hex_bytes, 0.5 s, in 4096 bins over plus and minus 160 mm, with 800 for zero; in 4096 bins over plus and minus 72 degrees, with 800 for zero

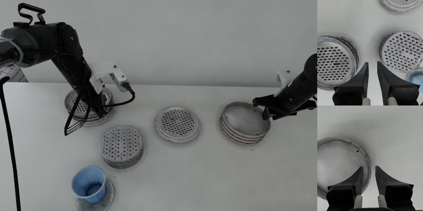R 359 425 386, 1 97 25, 100 0 -4, 26. L -152 385 361, 17 98 12, 54 1 -84, 16. Camera 496, 2 71 70, 100 -3 0

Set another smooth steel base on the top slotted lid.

7F580080B800800800B62800800800800800800D3C
